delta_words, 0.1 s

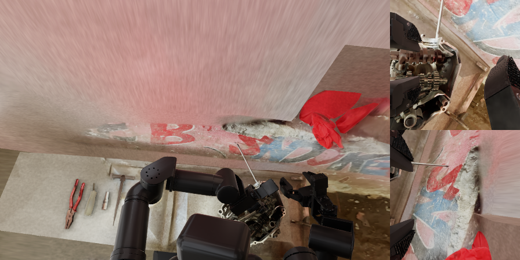R 389 1071 314, -19 59 78, 97 -2 24, 82. L 268 1179 238, 43 87 25, 50 -1 -86, 47. Camera 1300, -1 90 43, 100 1 0

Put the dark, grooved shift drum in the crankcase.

L left 26 up 31 near 13 tipnear 1 ccw 1 tipleft 1 open 1
